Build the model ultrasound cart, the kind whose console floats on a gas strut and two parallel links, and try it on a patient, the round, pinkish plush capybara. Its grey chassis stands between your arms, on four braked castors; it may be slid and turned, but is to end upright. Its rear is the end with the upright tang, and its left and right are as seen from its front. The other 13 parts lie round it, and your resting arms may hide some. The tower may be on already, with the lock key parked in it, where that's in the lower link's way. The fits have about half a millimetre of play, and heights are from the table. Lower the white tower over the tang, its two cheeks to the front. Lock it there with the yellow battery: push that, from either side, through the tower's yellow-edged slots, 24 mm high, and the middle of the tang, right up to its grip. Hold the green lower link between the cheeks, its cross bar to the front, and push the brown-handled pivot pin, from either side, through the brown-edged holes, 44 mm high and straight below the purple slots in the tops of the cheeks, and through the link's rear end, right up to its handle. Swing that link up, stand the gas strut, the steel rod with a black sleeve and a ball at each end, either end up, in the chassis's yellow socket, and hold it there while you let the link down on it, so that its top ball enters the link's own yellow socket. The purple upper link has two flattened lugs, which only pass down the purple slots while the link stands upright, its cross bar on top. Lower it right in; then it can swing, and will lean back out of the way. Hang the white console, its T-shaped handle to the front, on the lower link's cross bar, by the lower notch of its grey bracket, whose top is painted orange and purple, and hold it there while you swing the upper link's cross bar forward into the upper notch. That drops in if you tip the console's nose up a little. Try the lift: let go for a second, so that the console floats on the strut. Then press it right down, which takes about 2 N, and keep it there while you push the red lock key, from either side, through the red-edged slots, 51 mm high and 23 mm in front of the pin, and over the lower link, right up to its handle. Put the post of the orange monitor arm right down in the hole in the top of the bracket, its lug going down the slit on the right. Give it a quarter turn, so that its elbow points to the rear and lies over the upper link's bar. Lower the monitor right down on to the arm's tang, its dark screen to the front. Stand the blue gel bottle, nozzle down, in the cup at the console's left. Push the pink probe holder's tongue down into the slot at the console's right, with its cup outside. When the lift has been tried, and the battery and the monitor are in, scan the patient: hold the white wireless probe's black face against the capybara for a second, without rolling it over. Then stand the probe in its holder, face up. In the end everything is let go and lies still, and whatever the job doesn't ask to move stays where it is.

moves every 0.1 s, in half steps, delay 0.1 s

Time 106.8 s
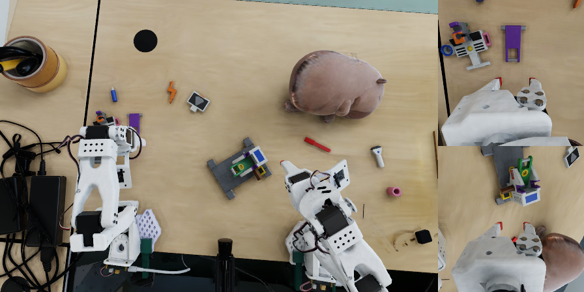C583 R528645257483591538528541413031 L450661272497600501400497496038

hold
hold
L503506517502502501500
L505512531
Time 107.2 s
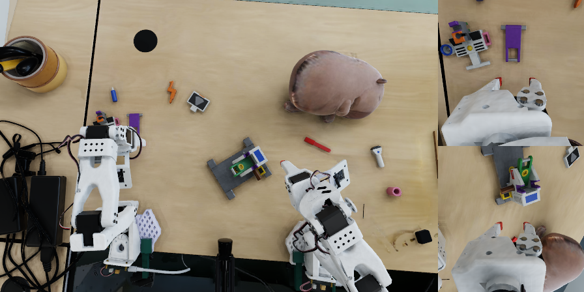C583 R528645257483591538528541413031 L450662273497600499400497496038

L504508524
L503508521
L501510525503504499500
L503508521
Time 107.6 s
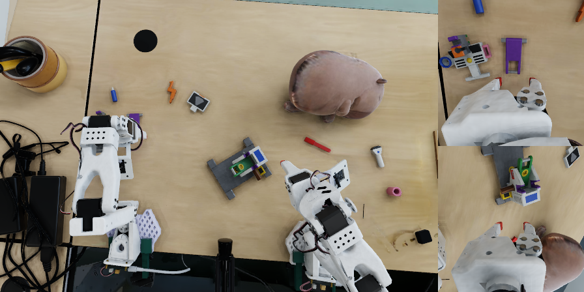C583 R528645257483591538528541413031 L449664278497600499400497495038

L504510511
L503512504500502500500
L504514497
L504512497
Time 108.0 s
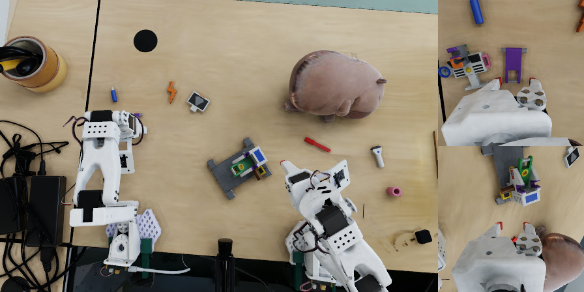C583 R528645257483591538528541413031 L449666280497600501400497495038

L506508496
L508506497
L510504498
L512504497
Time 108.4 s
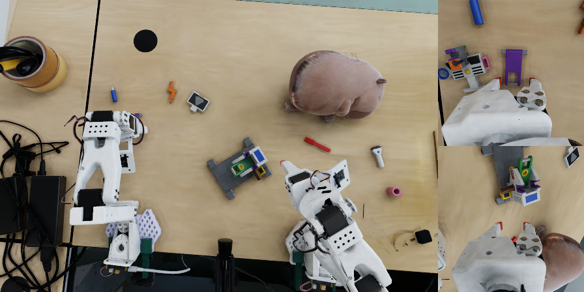C583 R528645257483591538528541413031 L449666280497600501400497494038

L511504496498504499475
L506504496498504499475
L506504496498504499483
L505504498498502499493
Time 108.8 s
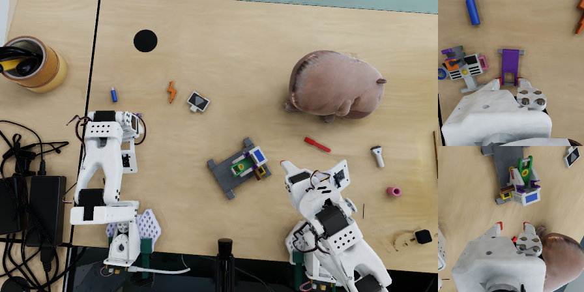C583 R528645257483591538528541413031 L450666280497600502400498494021

L506504496498502499493
L504504495498502499493
L504502497
L504502497
L504502497
hold
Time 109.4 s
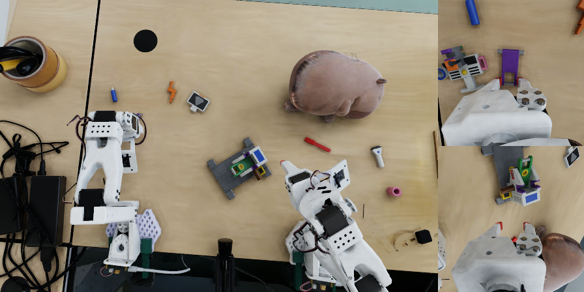C583 R528645257483591538528541413031 L450666280497600502400498494021

hold
hold
L509464504509490500490
L520426509519480498490
L544406519545452488490
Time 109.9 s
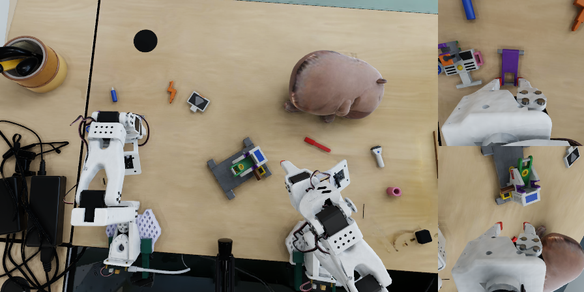C583 R528645257483591538528541413031 L453663278498600500401498488021

L569402526567428472490
L583416517563426452490
L581430512553432435490
L581438503542438420490
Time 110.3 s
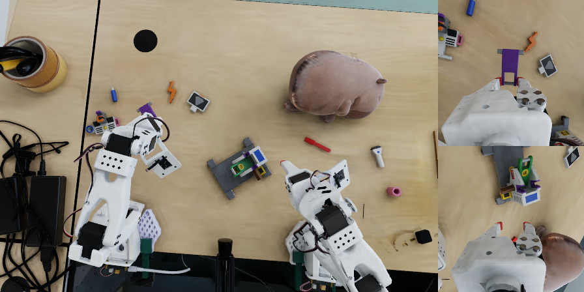C583 R528645257483591538528541413031 L470646282514589543426539444021

L580446496530448408490
L579450487516458401490
L577452479505468396490
L573454473493476395490
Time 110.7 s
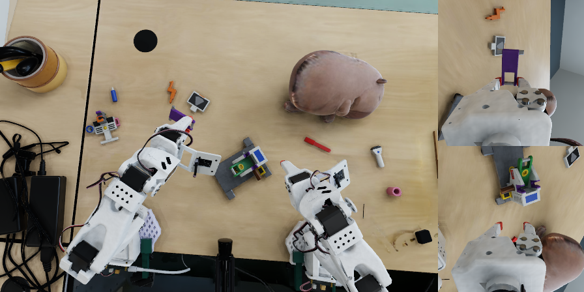C583 R528645257483591538528541413031 L487638280548561563491575435021

L569460466482486394490
L566472463471494398490
L563484461463502401490
L556492462458508411490
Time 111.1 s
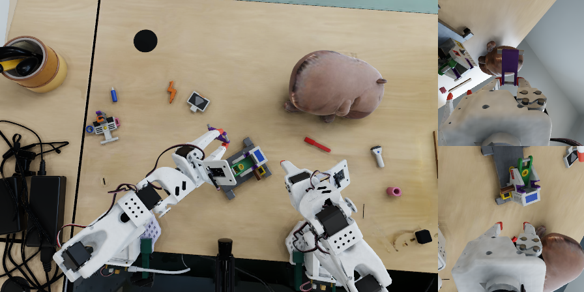C583 R528645257483591538528541413031 L502633271578522558545544422021

L547504462455514423490
L533500473468512445490
L522504482481510466490
L511500490492506480490
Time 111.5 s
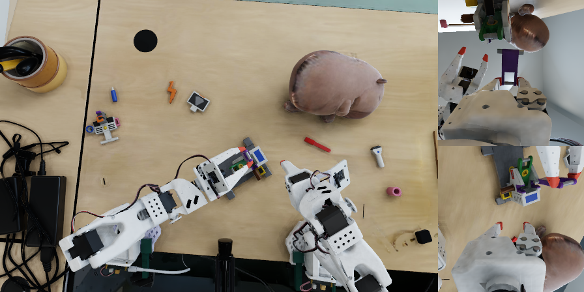C583 R528645257483591538528541413031 L510635264588501547547502412021

L507504494499504493490
L504498502
L500494504
L500488504
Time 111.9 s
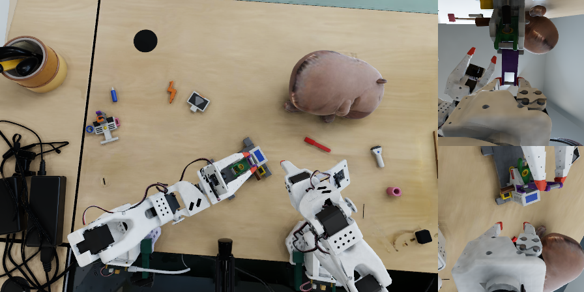C583 R528645257483591538528541413031 L511637263590500544544501410021

L500488504
L499490506
L499490506
L500490504
L500492504
L500496504
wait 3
L499504506501498498508
L498510510499496497500
L497518505
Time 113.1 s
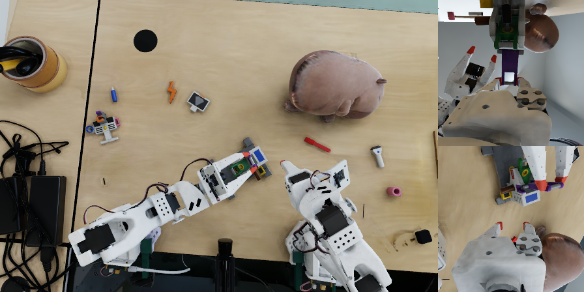C583 R528645257483591538528541413031 L511637263590499544544500410021

L497520505
L496522505
L497520501
L498520499
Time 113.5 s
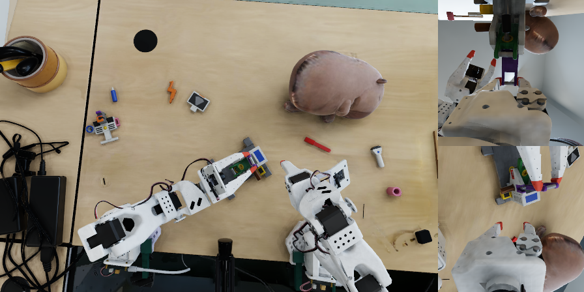C583 R528645257483591538528541413031 L511639263589496545545500411021

L499522497498500504500
L500522496497502505500
L499516497497500505500
L497514501497500507500
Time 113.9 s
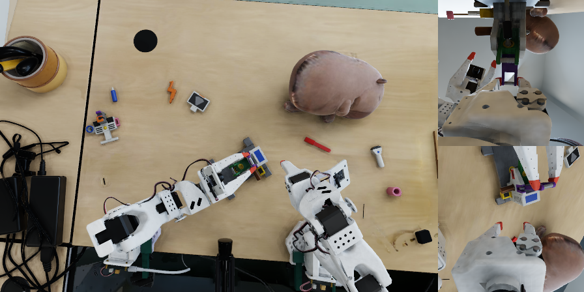C583 R528645257483591538528541413031 L511640263589494544545500410021

L497514501497500507500
L498514499497500505500
L498514499497500507500
L498512499497500505500
L498512499
L500510500
L498510499
L500506500
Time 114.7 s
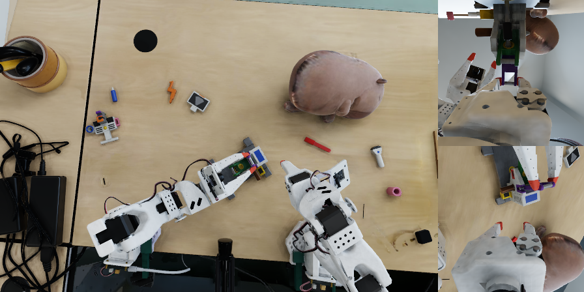C583 R528645257483591538528541413031 L511640263589494544545500410021

L500506500
hold
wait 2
L507492508490498515500
L515486516478496532500
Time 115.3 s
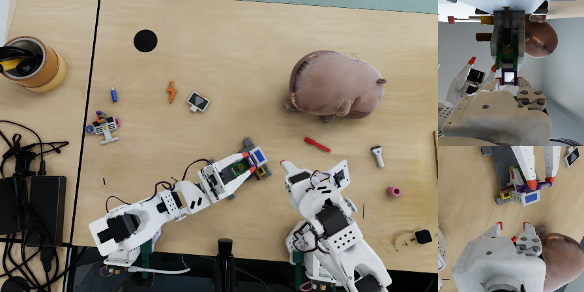C583 R528645257483591538528541413031 L512642264589503545545500411021

L517486515475496539500
L516486512475498539500
L518492513472496544500
L520496514470496550500
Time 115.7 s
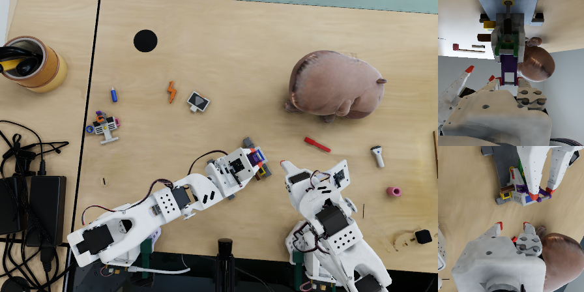C583 R528645257483591538528541413031 L515643266580543541547497412021

L518492504483500527514
L512488493496504503512
L510484494503504495508
L507478499504502491500
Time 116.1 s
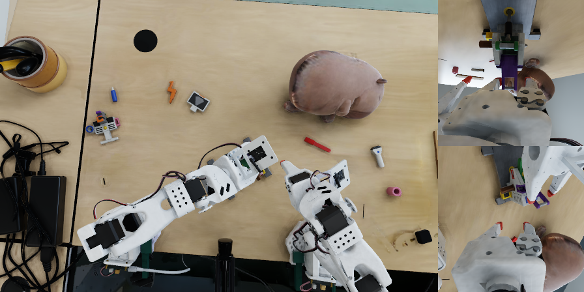C583 R528645257483591538528541413031 L516645266571560536548496412033

L496458494505500489500
L484434488506500487500
L493442492507500486500
L504466497505500489500
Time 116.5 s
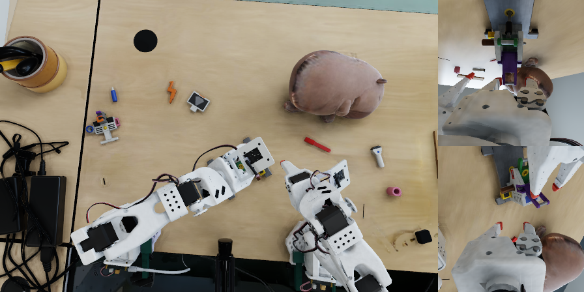C583 R528645257483591538528541413031 L513641265571561536548496412033

L505476498504500491500
L507476499505500489500
L507476499505500489500
L507476499504502491500
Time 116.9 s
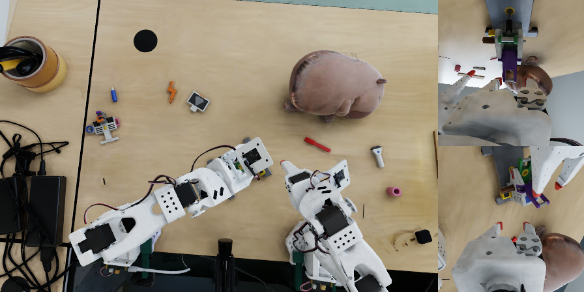C583 R528645257483591538528541413031 L513641265570561536548496412033

L505482498503502493500
L503488499503500495500
L500492500
L500496500
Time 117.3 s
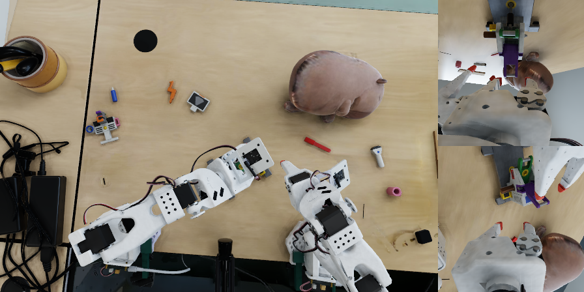C583 R528645257483591538528541413031 L514639265572559536548496412033

hold
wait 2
L483506521499490502495
L466516539500480504495
L436524560498466508500
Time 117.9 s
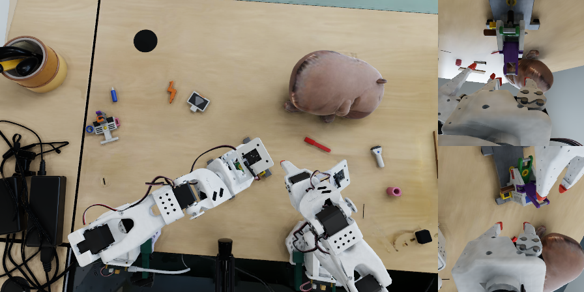C583 R528645257483591538528541413031 L512639267571558540551496414029

L416532575495456511500
L396534575492450512500
L385538569492446512500
L377538554490444511500
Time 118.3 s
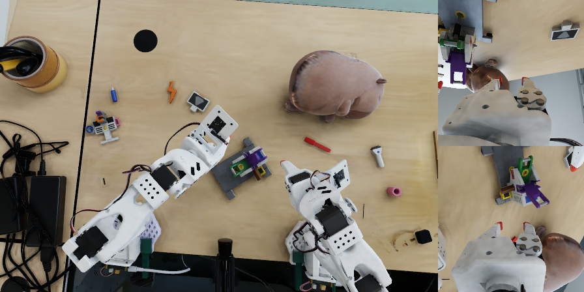C583 R528645257483591538528541413031 L492644281550564558577497436028

L371540543490444511500
L367538528489442510500
L364540515487440509500
L365542496486440507500
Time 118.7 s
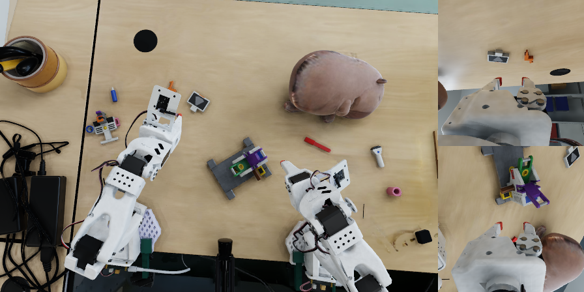C583 R528645257483591538528541413031 L466651288520570568596498473028

L365544480484438506500
L380540469486442502500
L395536461488446503500
L421530460488458501500
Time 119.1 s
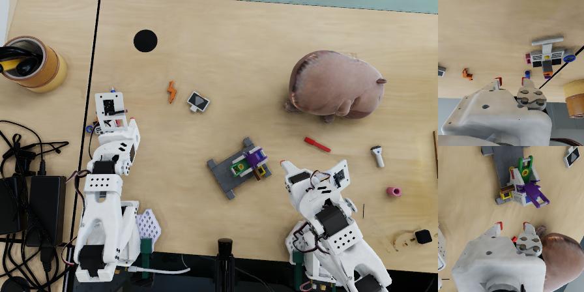C583 R528645257483591538528541413031 L442658283491576564599499515028

L439526465491466500500
L466516477494480499500
L487508490496494500500
L495504496
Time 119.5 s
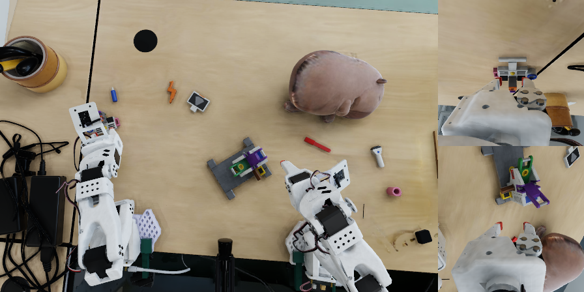C583 R528645257483591538528541413031 L435661279482578560596500528028

L495504496
L495504496
L496506494
L495504496
L497504496
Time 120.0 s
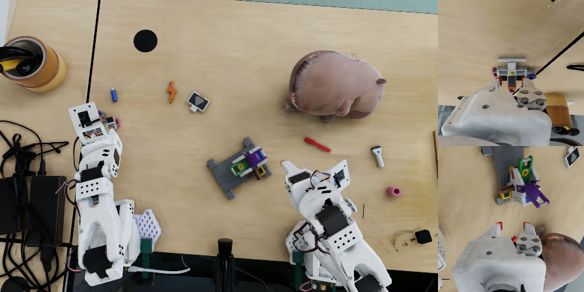C583 R528645257483591538528541413031 L434661279482578560596500529028

L499502497
hold
hold
R475470506492494498486 L525500508506514501493
R450438512484488497486 L551496518512530503493
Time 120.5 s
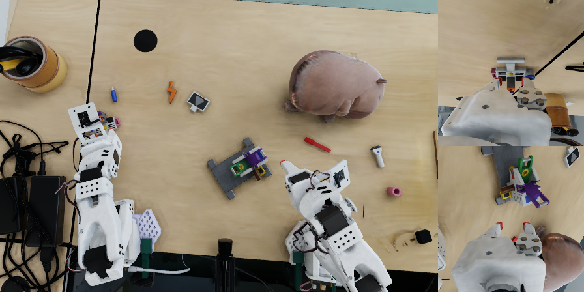C583 R527642257483591537529540413028 L435661278482578560596501528026

R431452514484484497491 L589490522521552503495
R426480511486480498500 L612488520526564501500
R425516504478480490500 L624486506528568498500
R420538500473480483500 L630486493529570496500
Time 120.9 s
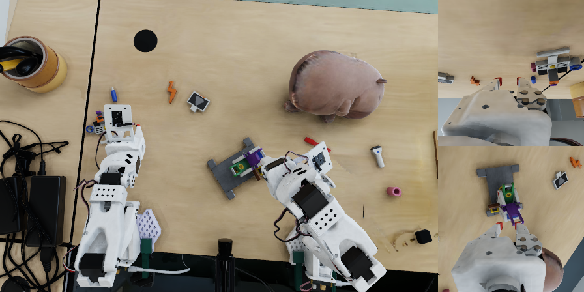C583 R513637260483596523541528413019 L455659282509567574599500487021

R443546495475486479500 L627488474528570493500
R465544494482492482500 L622494458522570491500
R483536494490496489500 L615492444522568486500
R491532496493498492500 L609490434520566485500
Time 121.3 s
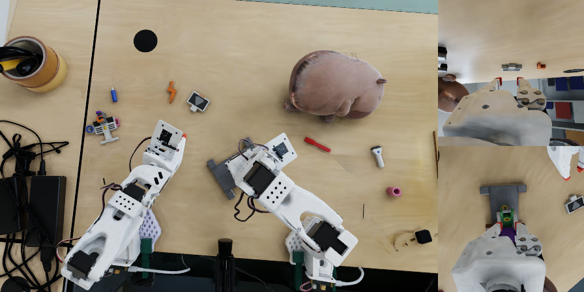C583 R506645259494599509549510414019 L481656276551548571581501441021

R495526497 L585496434515556487500
R495526496 L568498437510548487500
R492520494 L550504446508536488500
R490516493 L538508458507528490500
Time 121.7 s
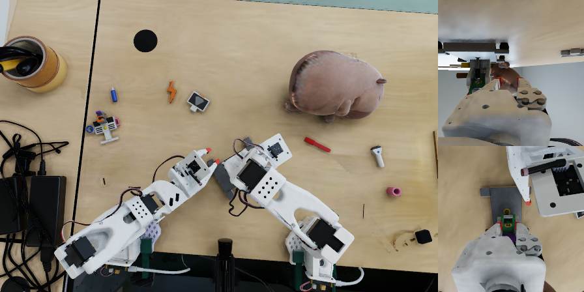C583 R505649259496600507549508413019 L496655265577534554557501418021

R492510494 L533514463504524491500
R494508495 L531518464504522491500
R494506495 L527512480505516489500
R494506495 L527506495506508487500
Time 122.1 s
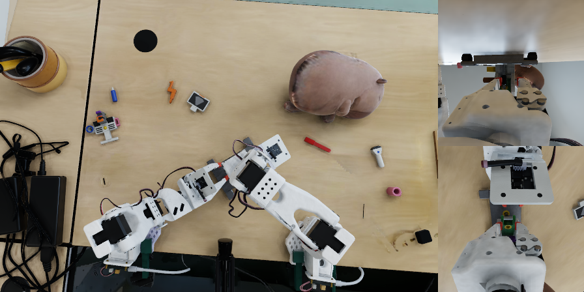C583 R505649259495600508549509413019 L500659259585529545546501411021

R494506495 L521500499505504489500
R494506495 L512500494503504495500
R495506496 L509496495
R497504496 L509496495
